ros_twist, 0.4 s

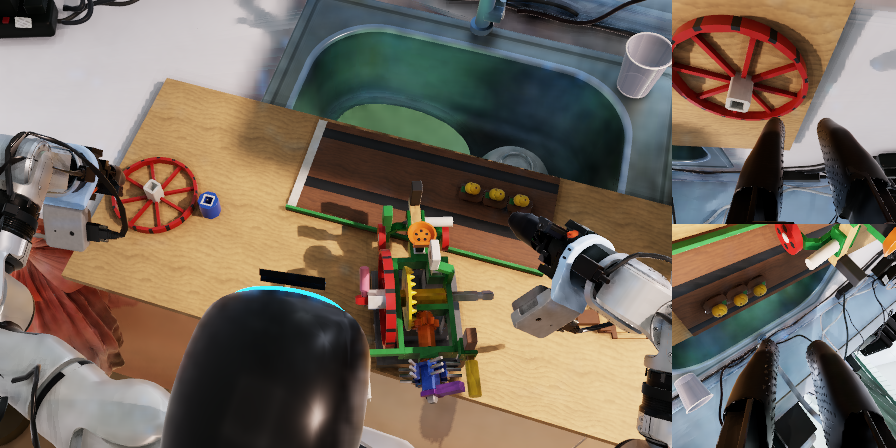R 319 -192 150, 66 49 -57, -7 79 61, 21. L 348 315 72, 49 -2 -87, 2 100 -1, 23. Camera -90 -50 860, 47 8 -88, 16 -99 0

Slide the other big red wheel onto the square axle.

right_twist: {linear: {x: 0.000, y: 0.000, z: 0.000}, angular: {x: 0.00, y: 0.00, z: 0.00}}
right_gripper: {position: 0.020}
left_twist: {linear: {x: 0.000, y: 0.001, z: -0.001}, angular: {x: 0.00, y: 0.00, z: 0.01}}
left_gripper: {position: 0.023}
